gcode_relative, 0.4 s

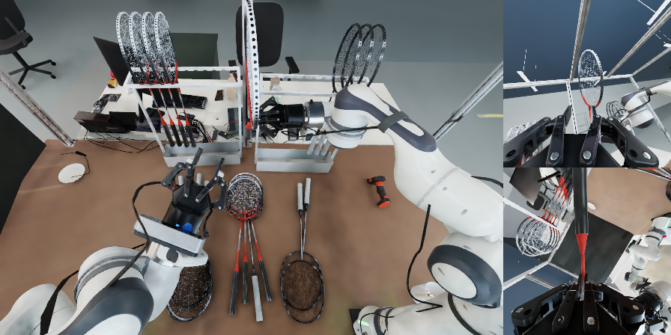R 534 5 640, -7 100 -4, -86 -8 -51, 8. L 292 86 746, 76 -39 53, -30 -92 -25, 46. Camera 6 8 1116, 58 -2 -81, 1 -100 3

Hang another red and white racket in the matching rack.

T1 G91 G1 X-10.5 Y22.3 Z1.6 A-0.8 B-3.5 C-2.1 S0.0
T2 G91 G1 X8.6 Y-5.5 Z5.2 A-0.2 B0.1 C-0.1 S45.7
